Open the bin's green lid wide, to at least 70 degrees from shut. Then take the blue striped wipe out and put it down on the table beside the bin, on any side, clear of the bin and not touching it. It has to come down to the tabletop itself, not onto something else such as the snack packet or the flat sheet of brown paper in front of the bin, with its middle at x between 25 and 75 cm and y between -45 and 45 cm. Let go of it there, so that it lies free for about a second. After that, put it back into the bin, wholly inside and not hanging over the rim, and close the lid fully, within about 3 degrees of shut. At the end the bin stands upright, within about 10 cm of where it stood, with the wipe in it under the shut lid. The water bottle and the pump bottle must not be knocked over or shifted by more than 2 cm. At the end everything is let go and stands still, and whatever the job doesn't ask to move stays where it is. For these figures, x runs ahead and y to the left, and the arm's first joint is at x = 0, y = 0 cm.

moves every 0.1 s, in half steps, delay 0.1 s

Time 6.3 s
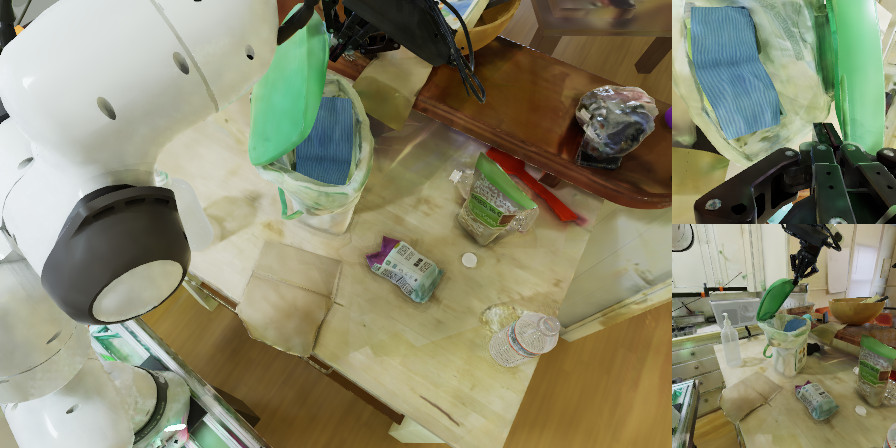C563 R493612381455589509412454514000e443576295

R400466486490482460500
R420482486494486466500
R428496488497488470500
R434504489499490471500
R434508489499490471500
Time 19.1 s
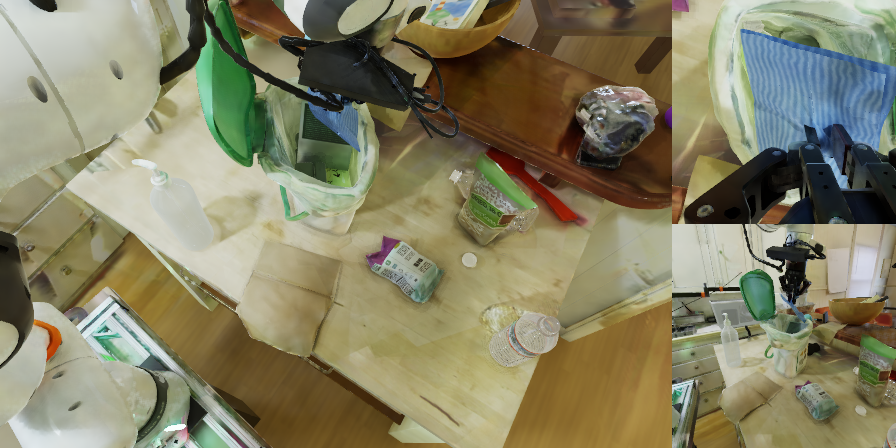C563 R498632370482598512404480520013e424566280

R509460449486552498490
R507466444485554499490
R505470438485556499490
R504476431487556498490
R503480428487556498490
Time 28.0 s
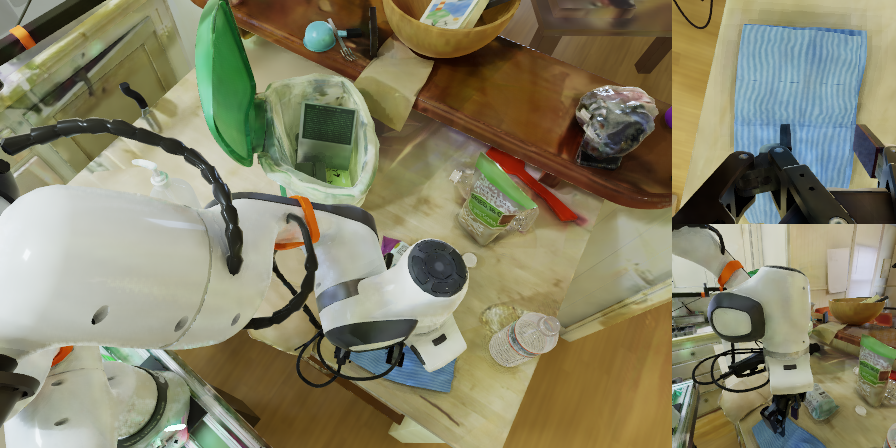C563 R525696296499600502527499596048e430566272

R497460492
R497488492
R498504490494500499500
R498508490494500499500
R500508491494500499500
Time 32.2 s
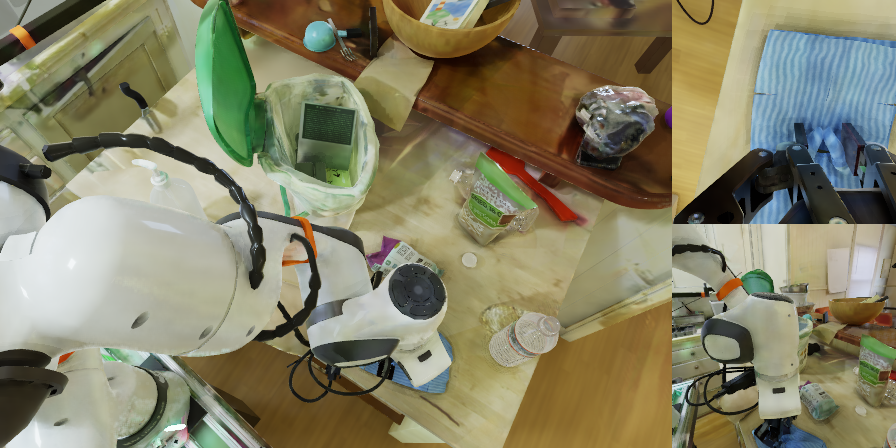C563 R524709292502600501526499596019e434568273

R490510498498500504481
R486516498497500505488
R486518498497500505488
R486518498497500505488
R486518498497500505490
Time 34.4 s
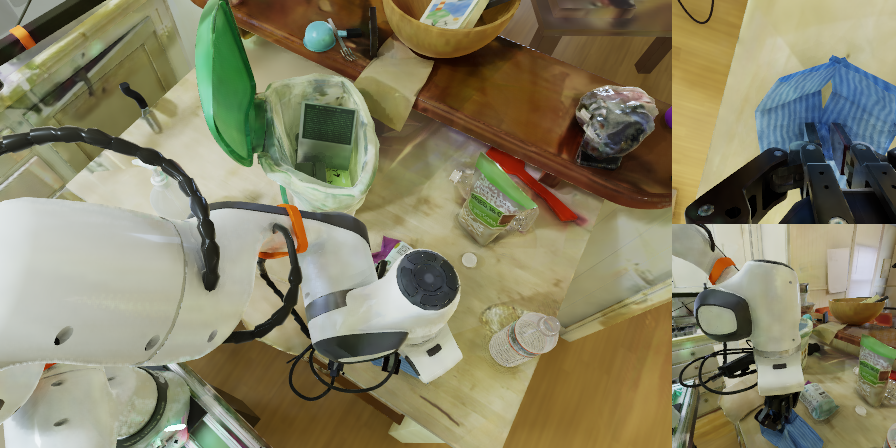C563 R524692293501600502525498597012e424565269

R468334549500474500490
R462342562503466499490
R460348570503462499490
R459350571504460497490
R460350574505460498490
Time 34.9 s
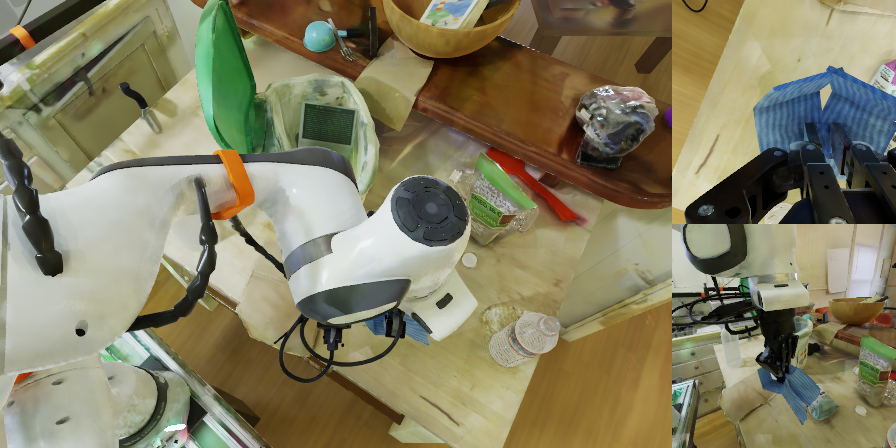C563 R520664304504600506505494600012e409564262

R459350576504460500490
R458354580504460500490
R459360582504460500490
R458382584506458501490
R458400584506456501490
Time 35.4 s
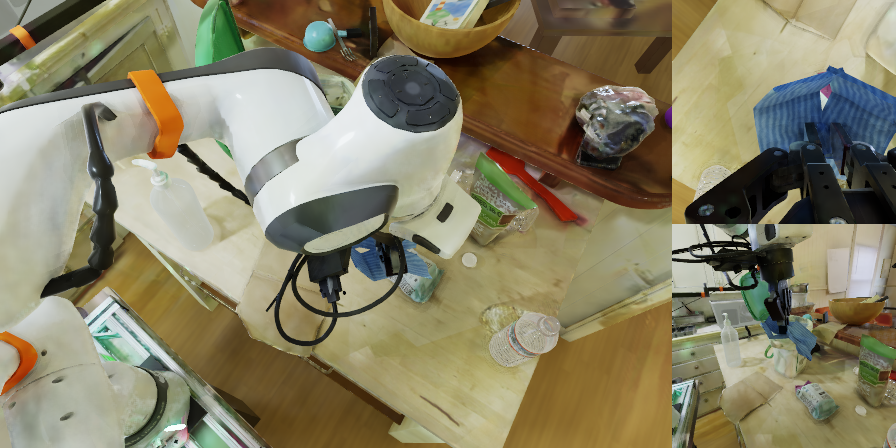C563 R514640319505599512479489597012e403565259

R460426574506454501490
R465444565504452500490
R465458559505450498490
R468464558507448499490
R467470560507448499490
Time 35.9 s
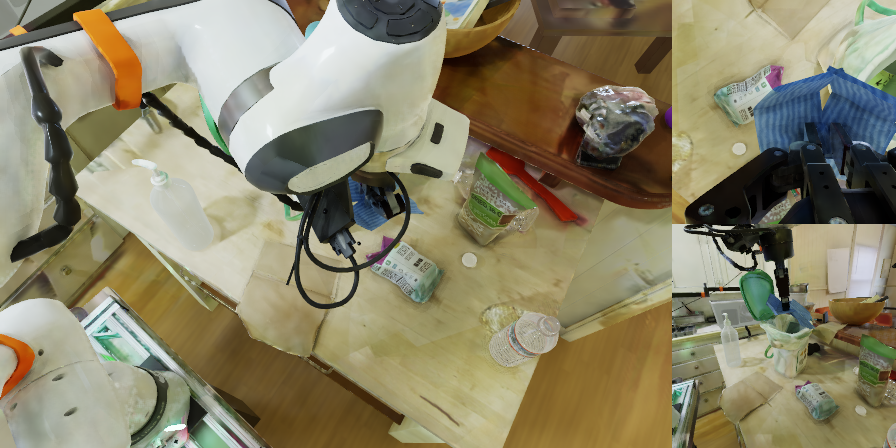C563 R509631333504598519450485585012e403565258

R468472562507448499490
R469476565507448499490
R473478567507448499490
R474480569508448497490
R475482570508448497490
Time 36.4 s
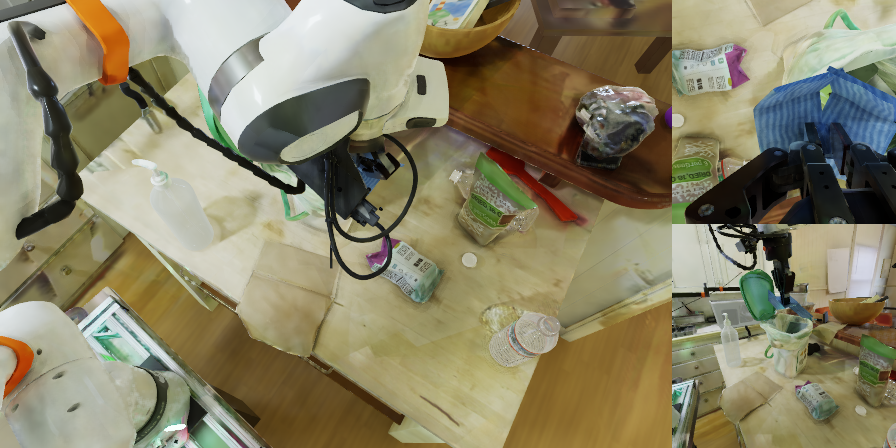C563 R504629345500597526424483563012e405564259

R477482571508448497490
R479480572509448495490
R481482573509448495490
R482482571509448495490
R483488567511448496490
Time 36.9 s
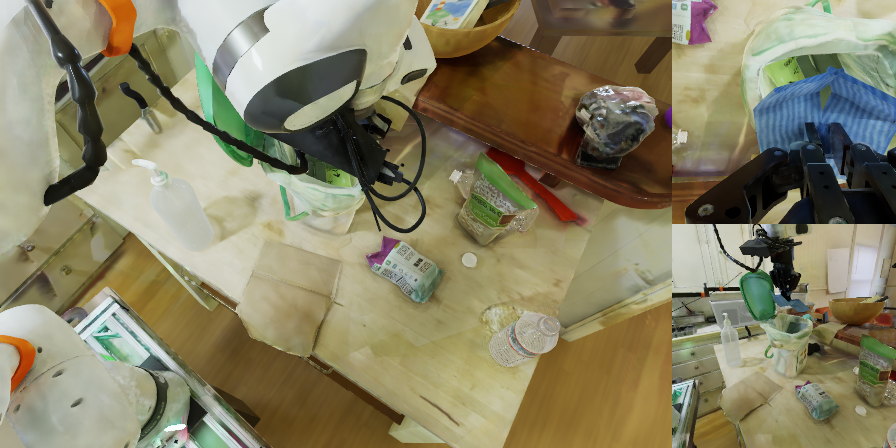C563 R499629357493595530407483534012e409564261

R482492565511448496490
R485498559509448495490
R485502555509448495490
R486516553506458496490
R486528553505468498490
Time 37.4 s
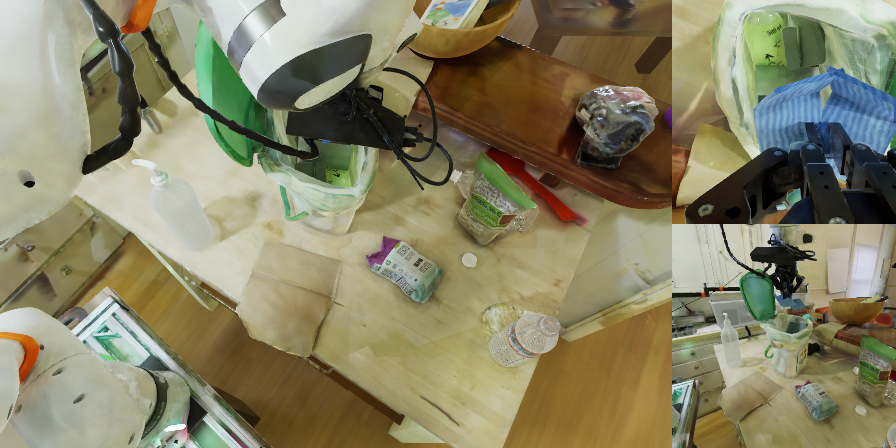C563 R495631367486593533401485502012e414564266

R487550545503480499490
R489566537503490499490
R491556524
R489564515
R488568507
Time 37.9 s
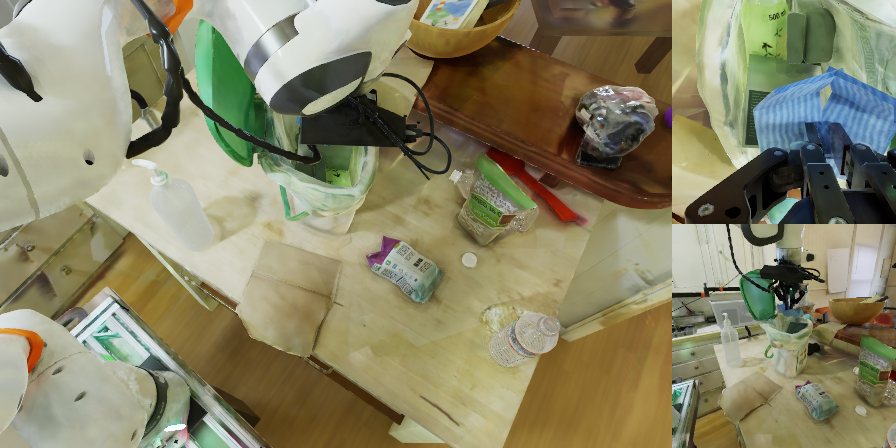C563 R494643373484593533401485494012e417564270

R487568505
R487576505
R487576505
R487572505
R488548506
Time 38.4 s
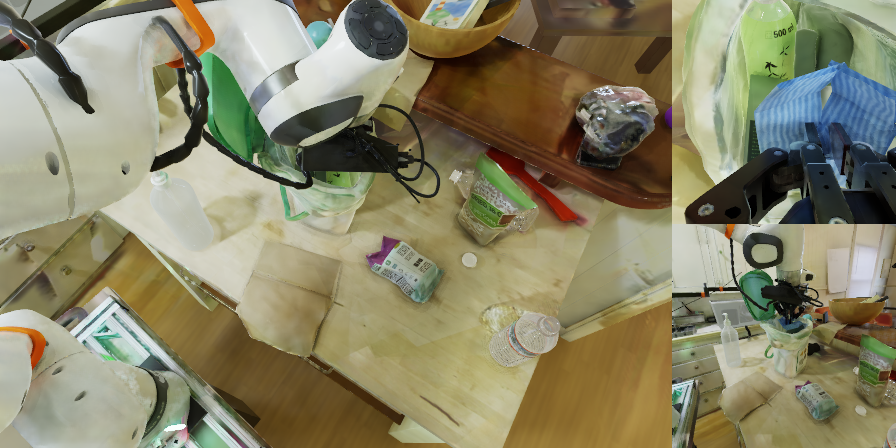C563 R494659372484593533401485494012e419564272

R488540507
R489530510
R489530510
R490528511
R490524513
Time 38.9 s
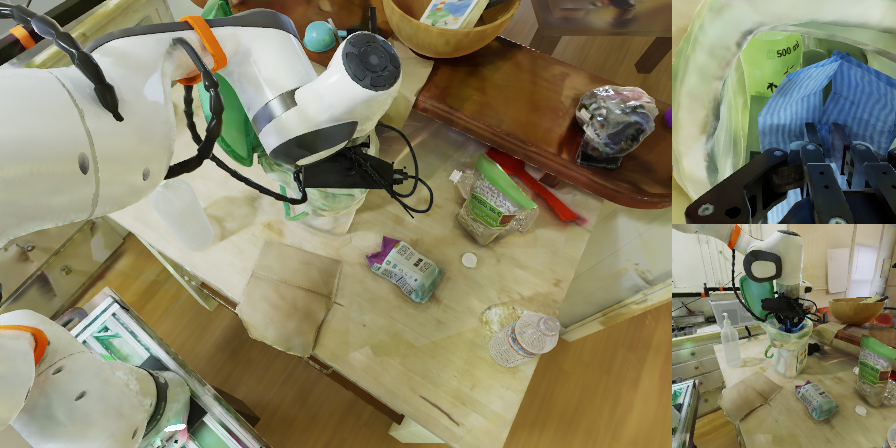C563 R493666372484593533401485494012e420565274

R490518513
R490516513
R490514511
R490516511
R490512511
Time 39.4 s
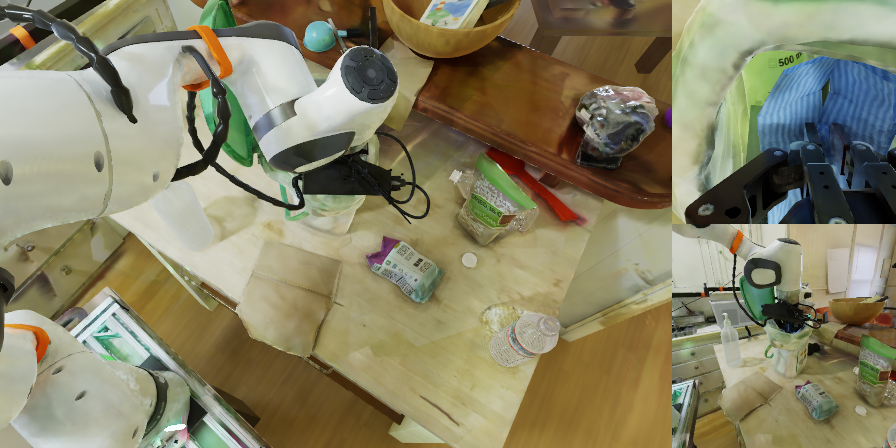C563 R493670372484593533401485494012e421565276

R490506511
R492502512
R493498510
R491498509
R493498510
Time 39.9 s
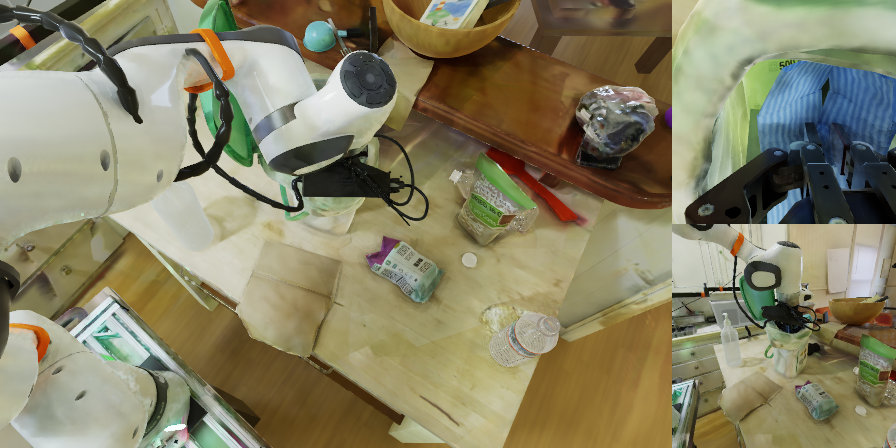C563 R493672372484593533401485494012e421565276

R494498508
R496498505
hold
hold
hold
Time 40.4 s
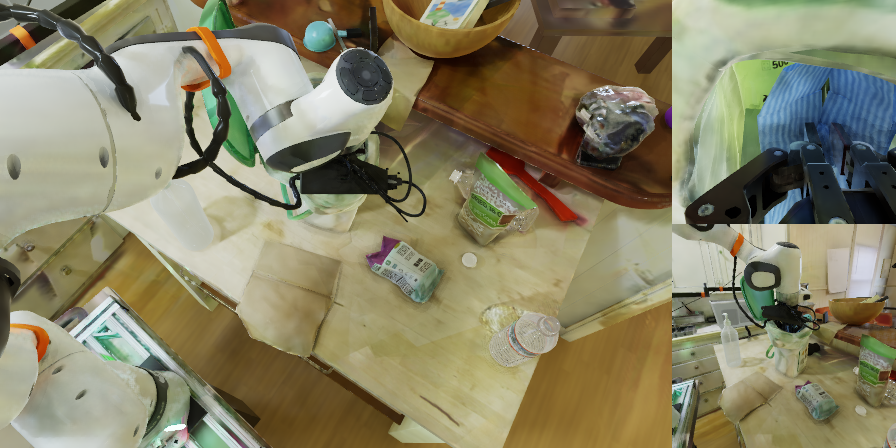C563 R492672373484593534401486493012e421565276

hold
hold
R500496500500500500536
R500496500500500500536
R500494500500500500535
R501492498500500500527
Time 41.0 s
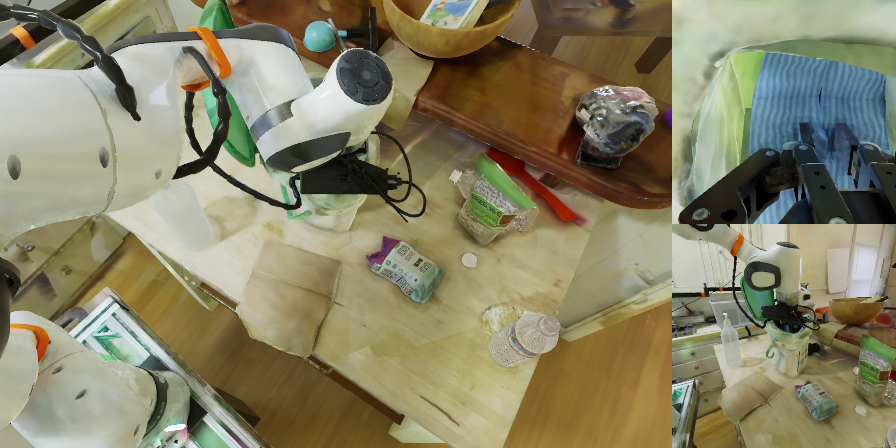C563 R492672374484593534401486493029e421565276

R501490498500500500518
R501486498500500500510
R501444498
R501402498
R500364496
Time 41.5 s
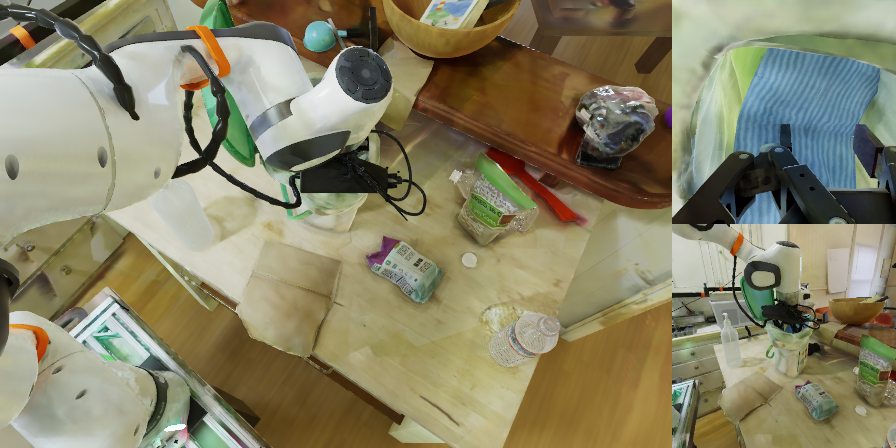C563 R492668375484592535401486493047e420565275

R498344490
R498340486493500501500
R500344482491500500500
R501356485478502494500
R504366486466502488500
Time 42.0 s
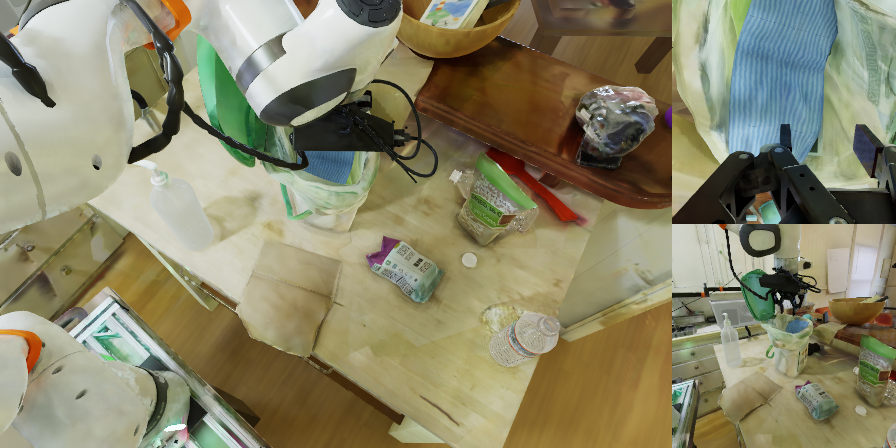C563 R491640375485592535401487492047e417564270

R503372495455502483500
R502374501451502481500
R507376508450504480500
R514378509448504480500
R521414508460504486500
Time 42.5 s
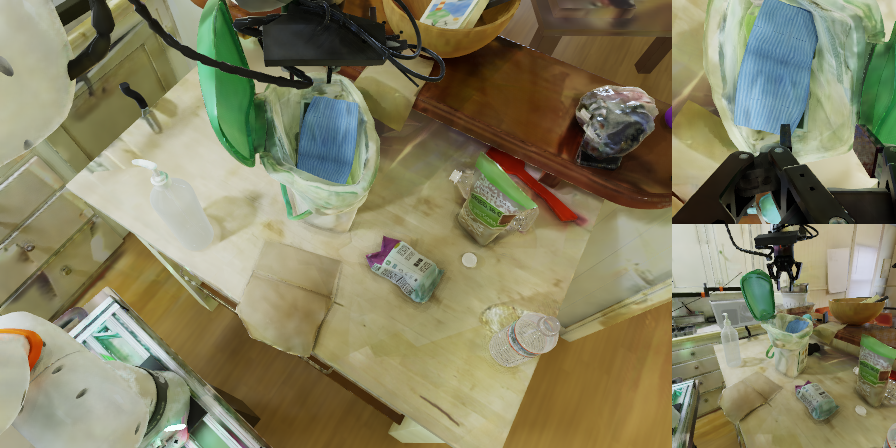C563 R488617375496599511400497493047e417564274

R524448505473506492500
R525478499484506497500
R523490489487506498500
R518490484490506498500
R516488481490506498500
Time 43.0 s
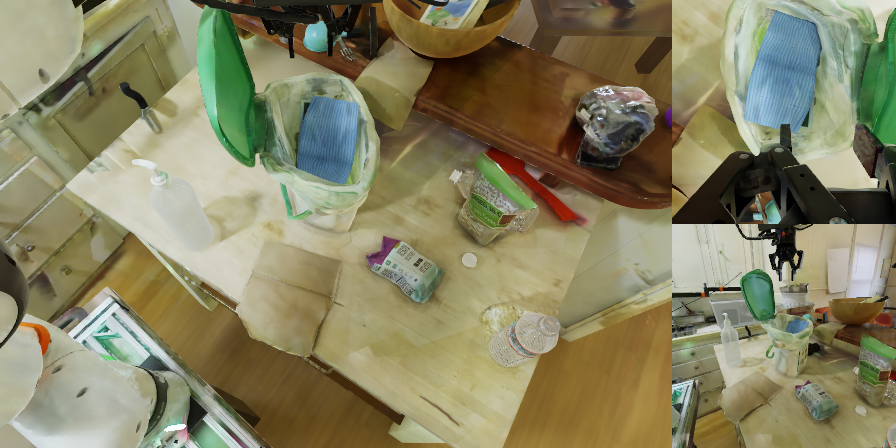C563 R490612378499600503400499494047e421566281

R510488485492504498500
R507492490
R502496496
hold
hold
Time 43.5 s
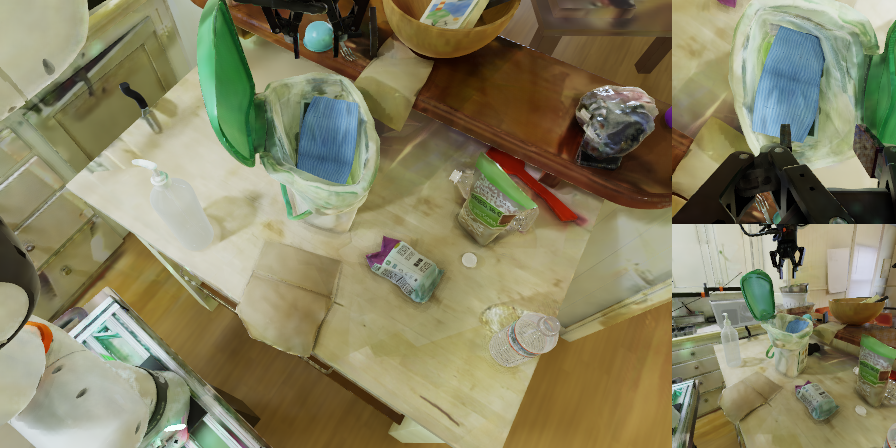C563 R492610376500600499400500496047e422566283

hold
hold
hold
hold
R492458503502496501537
R485414508502494501537
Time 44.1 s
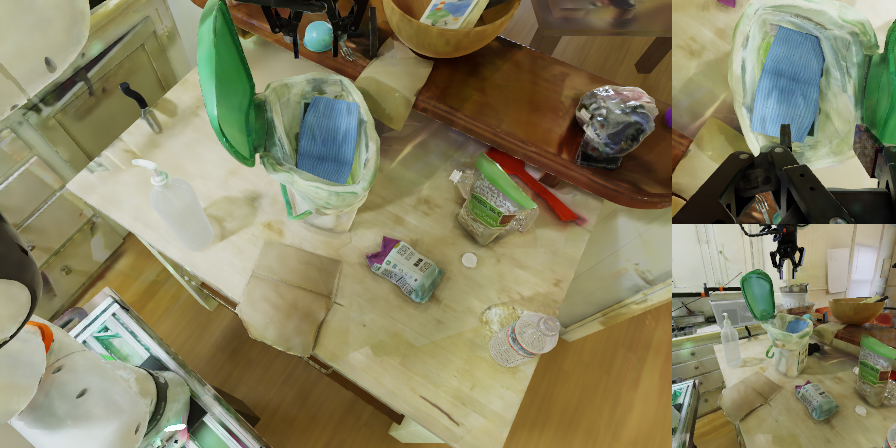C563 R491610376500600499400500496049e422566283

R460398510503492499535
R440402514503492499527
R421438513502494501518
R409468510500496500510
R403488505
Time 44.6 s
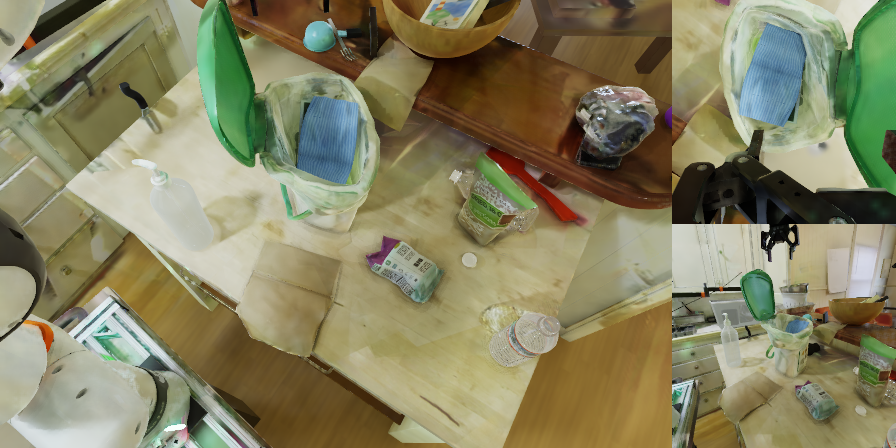C563 R481595377500600500400500492085e421566284

R397496498
R394500490
R392504484
R396522481
R399540479
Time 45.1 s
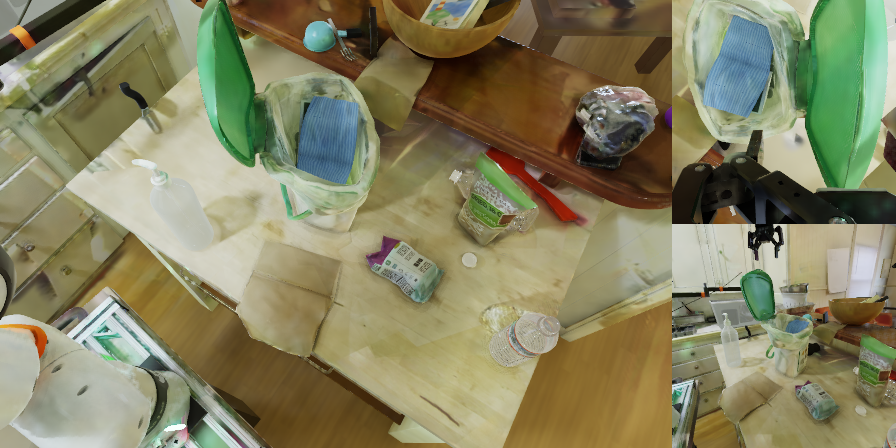C563 R463593378501600499400501492085e416565279

R429540482
R457562488
R480582495506500501500
R490576498508500502500
R512578499508500502500
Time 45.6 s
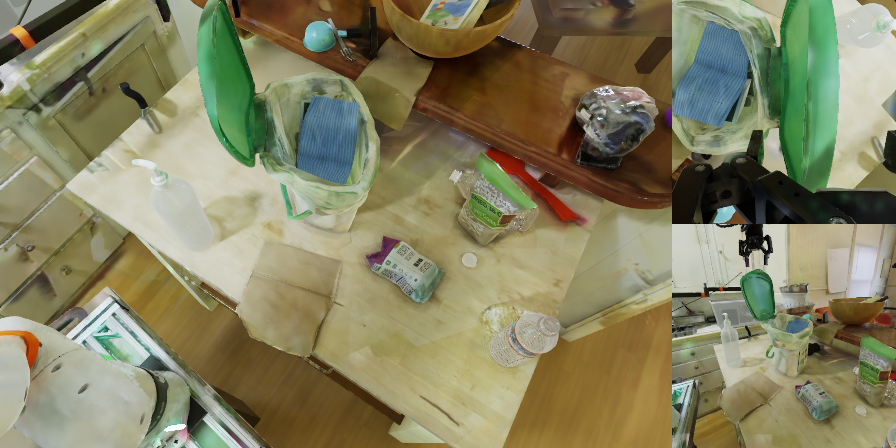C563 R455602377501600497400501491085e412564274

R531574499508500502500
R557554501508500502500
R580536500508498502500
R590518505508496502500
R597512511506496501500
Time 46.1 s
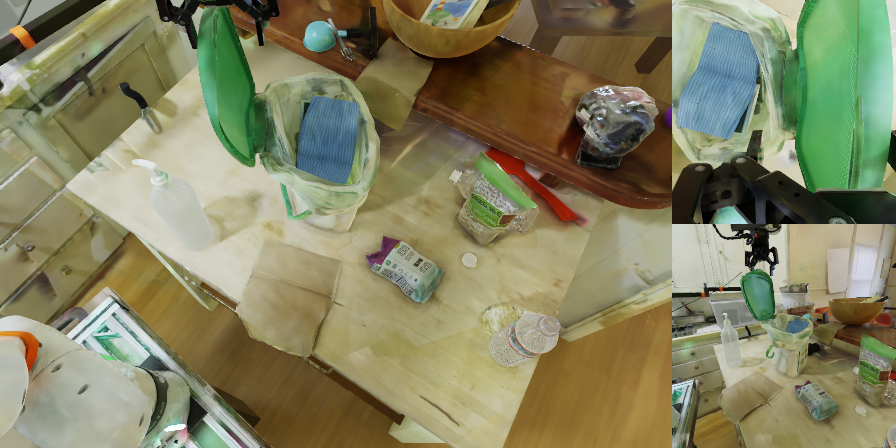C563 R464610376500600497400500494085e413564274

R602508518506496501500
R607506522504496500500
R610512526504494500500
R610516526505494498500
R610522526505494498500
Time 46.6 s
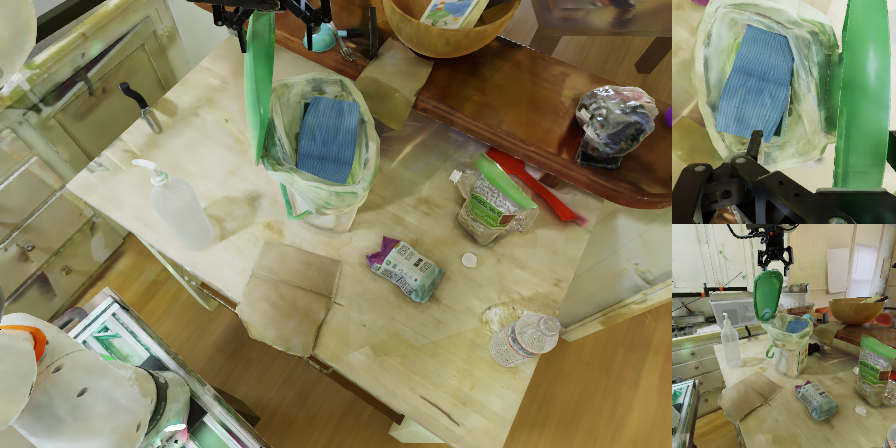C563 R482611376499600498400499494085e419565280

R605532526505494498500
R602540524504494497500
R597546524504494497500
R591556523504494497500
R586562523505494498500
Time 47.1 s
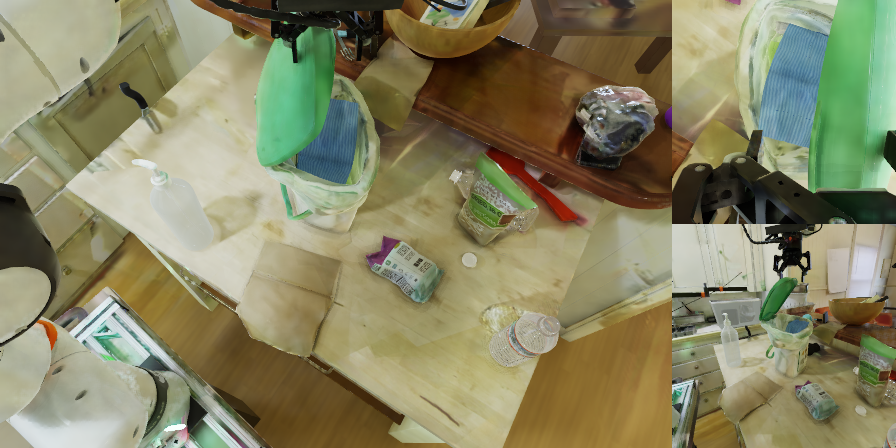C563 R498619378499600498400499494085e426568287

R581566521505494498500
R573572519505494498500
R564578519505494498500
R556582518505496498500
R541590515507496499500
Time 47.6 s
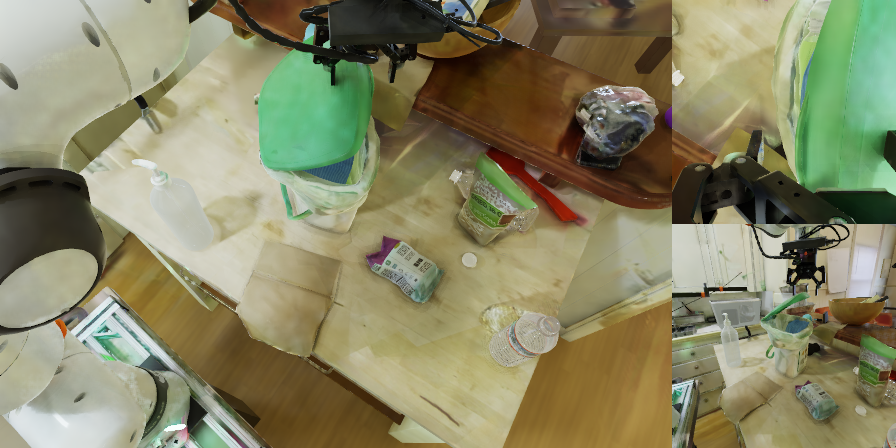C563 R511632380500600497400499494085e432571292

R531598510507496499500
R521600508507494499500
R514596504507494499500
R507592503507496499500
R504576502507496499500
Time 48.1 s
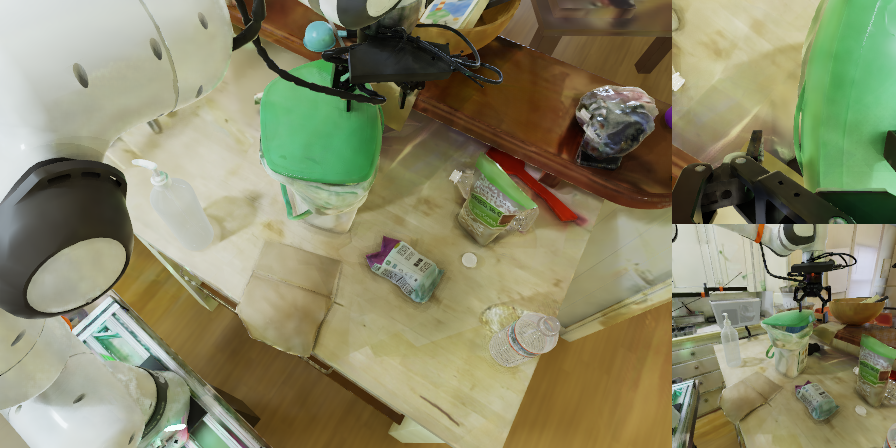C563 R516650381500600497400500493085e435573295

R500564500507496499500
R500540500507496499500
R500522500507496499500
R499484502507496499500
R497460501507496499500
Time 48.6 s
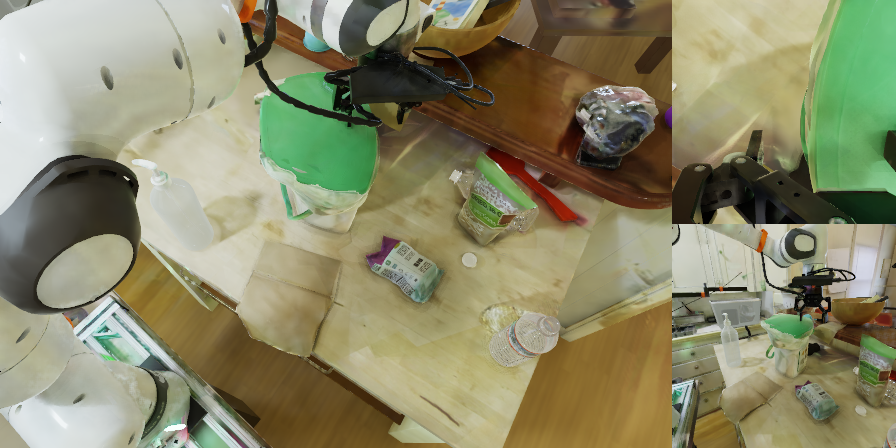C563 R516656381500600497400500493085e435573296

R503422499507496499500
R503388495506496501500
R505368489505496503500
R507362490504496502500
R505404494504496502500
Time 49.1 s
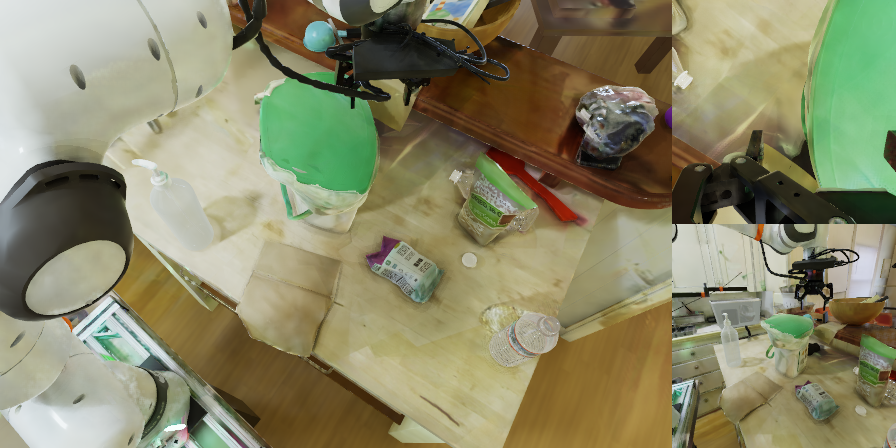C563 R518639380501600498400501494085e435573295

R503446499504496502500
R499484502503494504500
R498500504503494504500
R498504504503494504500
R498502504503496504500
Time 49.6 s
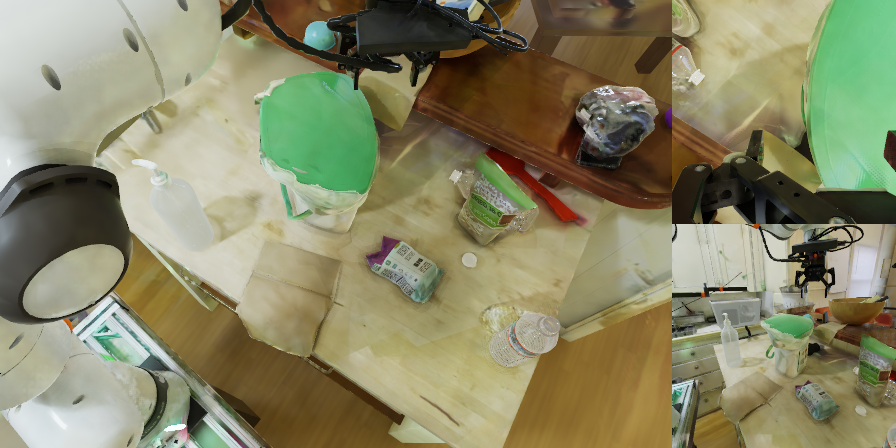C563 R518632380501600499400501493085e435572294

R498500504
hold
hold
hold
hold
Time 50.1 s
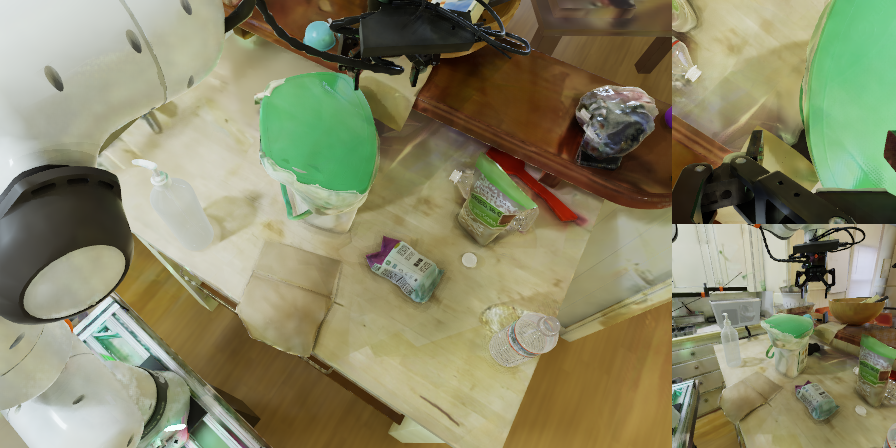C563 R518632380500600500400500492085e435573294

hold
hold
hold
hold
hold
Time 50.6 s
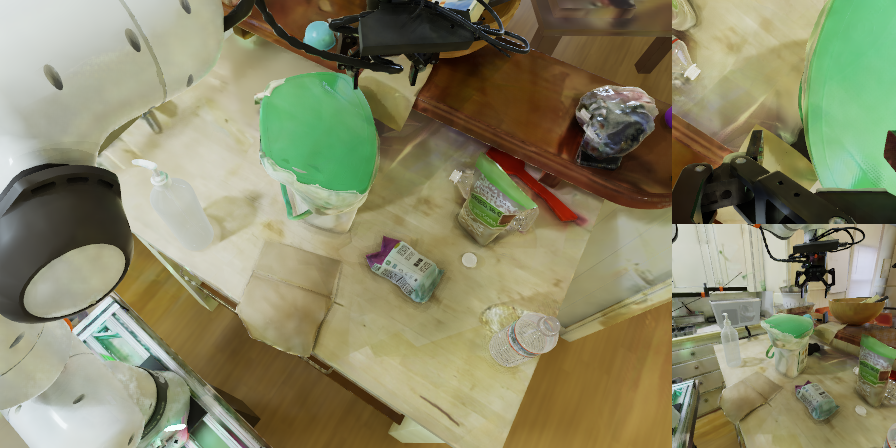C563 R518632380500600500400500492085e435573295

hold
hold
hold
hold
hold
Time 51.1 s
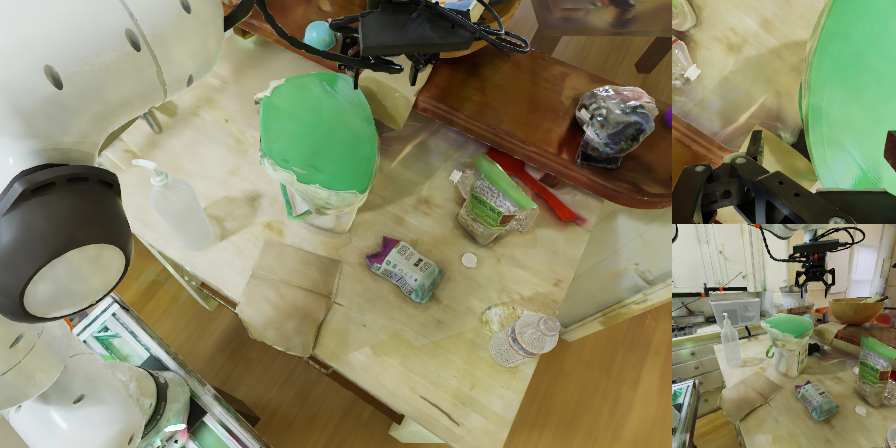C563 R518632380500600500400500492085e435573295

hold
hold
hold
hold
hold
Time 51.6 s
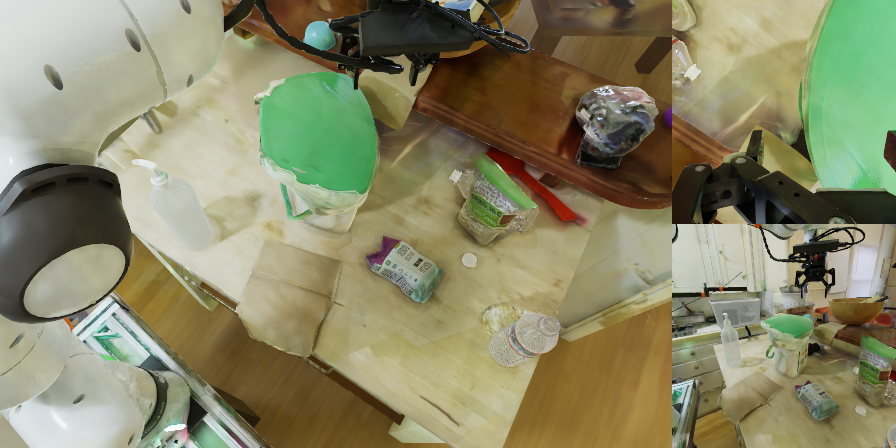C563 R518632380500600500400500492085e435573295

hold
hold
hold
hold
hold
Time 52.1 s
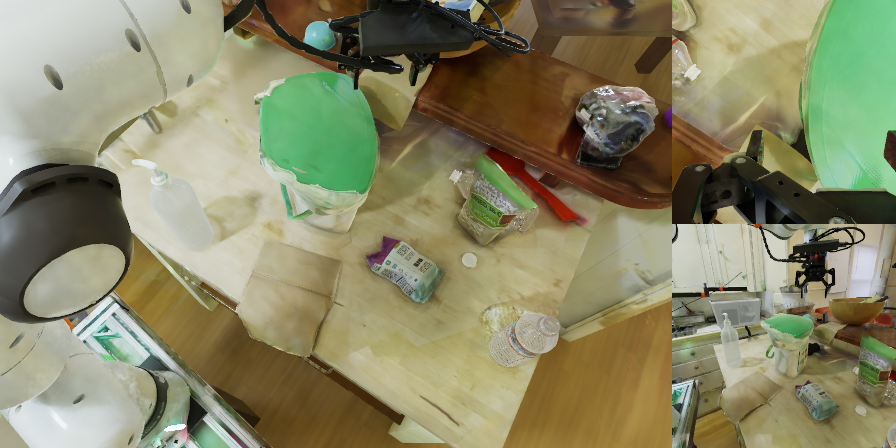C563 R518632380500600500400500492085e435573295

done
